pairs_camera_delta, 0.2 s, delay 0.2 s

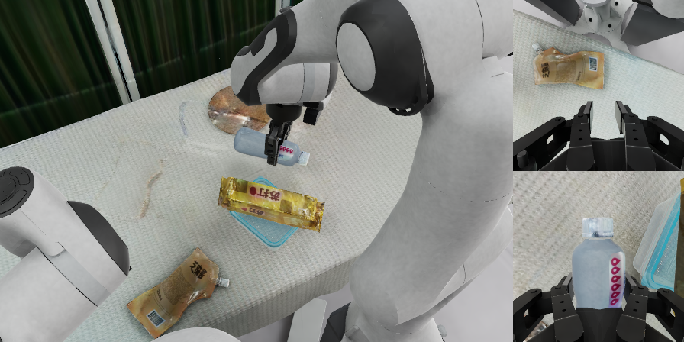R 46 -44 1118, -9 73 68, -35 62 -70, 51. L -250 184 823, 6 49 87, -68 65 -33, 27. Camera 981, 0 -55 -83

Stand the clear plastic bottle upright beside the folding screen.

R: position x=+0 y=-1 z=-2 rotation rx=-0.1 ry=+0.0 rz=+0.0 grip=-40 | L: position x=+0 y=+0 z=+0 rotation rx=+0.0 ry=+0.1 rz=+0.0 grip=+1
